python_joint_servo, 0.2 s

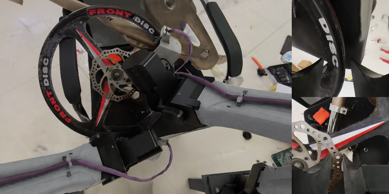R joints 51 95 58 -5 38 55, 337 -28 604, 85 7 -52, -16 -91 -38, 19. L joints -70 100 49 -23 -26 30, 185 65 490, 49 -7 -87, -86 9 -50, 47. Camera 57 3 1044, 42 -8 -90, -9 -99 5
right.servo_j([0.884, 1.660, 1.021, -0.080, 0.657, 0.956])
right.gripper.move(0.019)
left.servo_j([-1.223, 1.746, 0.851, -0.407, -0.456, 0.517])
left.gripper.move(0.047)

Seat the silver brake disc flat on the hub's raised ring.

right.gripper.move(0.000)
left.servo_j([-1.240, 1.728, 0.880, -0.457, -0.459, 0.496])
